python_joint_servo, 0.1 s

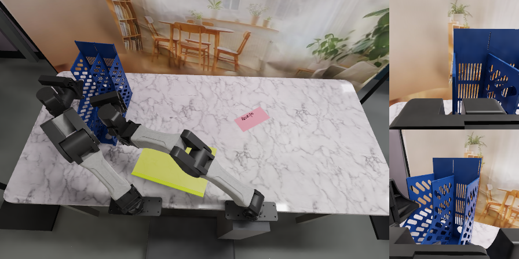R joints 65 146 122 23 44 0, 390 349 172, 93 36 -2, 36 -93 2, 42. L joints 44 115 68 47 48 0, 467 502 174, 100 -6 -1, -6 -100 1, 2. Camera -150 -1 894, 49 1 -87, 4 -100 1
right.servo_j([1.139, 2.552, 2.127, 0.396, 0.770, 0.002])
right.gripper.move(0.042)
left.servo_j([0.773, 2.009, 1.182, 0.816, 0.835, -0.001])
left.gripper.move(0.002)

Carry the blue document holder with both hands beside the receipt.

right.servo_j([1.139, 2.552, 2.126, 0.396, 0.770, 0.002])
right.gripper.move(0.043)
left.servo_j([0.775, 1.980, 1.153, 0.805, 0.821, -0.002])
left.gripper.move(0.000)
